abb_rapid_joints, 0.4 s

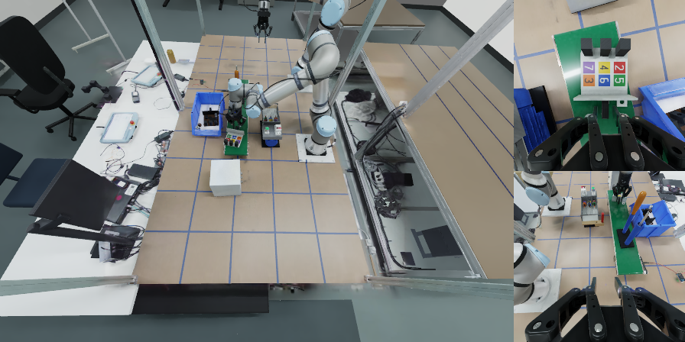R joints 56 -105 103 -73 -66 -125, 395 -345 352, 2 47 -88, 100 -3 0, 40. L joints -88 -108 -107 -52 96 283, 562 283 106, 2 10 -99, 98 -21 0, 34. Camera 461 1142 1032, -4 -49 -87, -100 0 5
T_ROB_R: MoveAbsJ [56.3,-104.9,103.1,-73.0,-66.4,-124.9], vmax, fine, tool0;
T_ROB_R: g_MoveTo 40.1;
T_ROB_L: MoveAbsJ [-88.1,-108.2,-107.3,-52.5,95.7,283.3], vmax, fine, tool0;
T_ROB_L: g_MoveTo 33.8;

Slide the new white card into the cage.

T_ROB_R: g_MoveTo 39.9;
T_ROB_L: MoveAbsJ [-87.9,-108.8,-107.6,-51.6,95.6,283.6], vmax, fine, tool0;
T_ROB_L: g_MoveTo 34.5;
